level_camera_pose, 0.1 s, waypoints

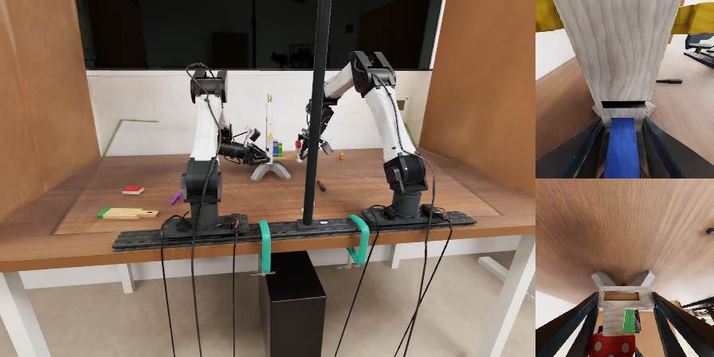R 128 299 1048, -48 88 -5, 11 1 -99, 67. L -5 311 1039, 96 27 12, 12 0 -99, 44. Camera 378, 0 36 93, 100 0 0
R532575512452588495511501401067 L499578510596527512512500401044

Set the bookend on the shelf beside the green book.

R528574512452588495512501401063 L499578510596526512512499401032
